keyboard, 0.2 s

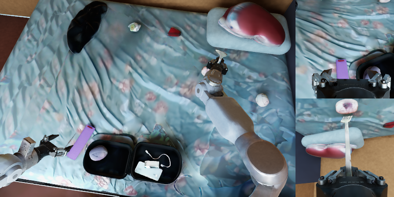R 350 886 681, 39 39 83, -90 -5 44, 13. L -380 1024 317, 37 74 56, 83 0 -55, 87. Camera 1251, 0 89 46, 100 0 0

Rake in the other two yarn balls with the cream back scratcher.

R> d1 x13
